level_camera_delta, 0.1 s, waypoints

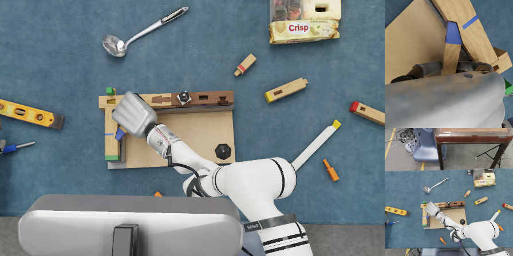R -155 1050 185, -11 99 6, -82 -13 56, 22, tips 4 99 116, -9 120 146, -17 78 93, -35 75 87, -51 83 81. L -504 1060 146, 20 97 11, -19 -8 98, 25, tips -2 90 119, 19 115 149, 18 81 75, 34 84 74, 51 87 68. Camera 1136, 0 99 15, 100 0 0

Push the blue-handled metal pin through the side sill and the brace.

R500500500500502500478t500500501m500500500r500500500l500500500 L495512486495496502505t500500499i500499500m500500500r500500500l500500500
